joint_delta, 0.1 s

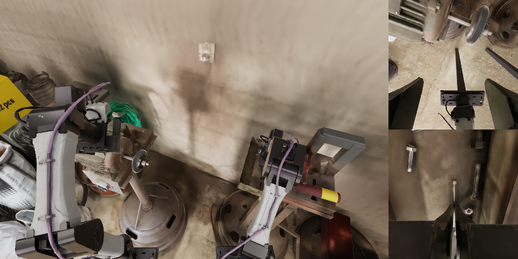R joints -24 130 80 -21 1 1, 406 -390 935, 31 -14 -94, -42 -91 0, 3. L joints 12 84 109 -87 6 10, 269 256 1309, 47 -1 -88, 0 -100 1, 87. Camera -92 -43 1823, 65 1 -76, -1 -100 -2

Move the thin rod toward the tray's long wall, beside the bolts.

R499499500494494496497
